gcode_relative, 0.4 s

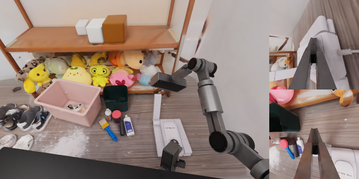R 667 -52 194, 29 38 -88, 16 -93 -34, 0. L 396 -193 85, 68 -54 -49, -57 1 -82, 0. Base. Head 7 46. Camera 141 7 753, 69 9 -72, 13 -99 0

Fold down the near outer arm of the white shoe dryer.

T1 G91 G1 X-86.3 Y-23.0 Z3.4 A-6.8 B9.9 C2.5 S0.0
